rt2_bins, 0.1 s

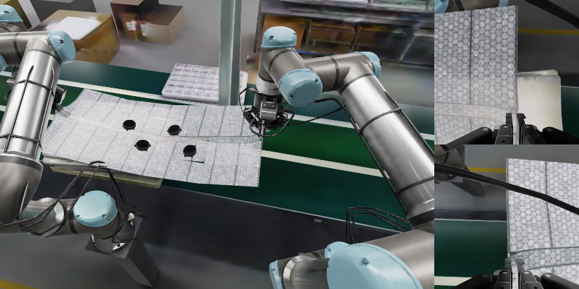R 283 -98 383, 0 0 -100, -4 100 0, 8. L 252 607 382, 0 0 -100, -5 100 0, 8. Camera -295 -83 978, 64 14 -76, 22 -98 0

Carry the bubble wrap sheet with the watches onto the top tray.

0 127 133 127 128 128 127 254 128 133 128 128 128 128 255
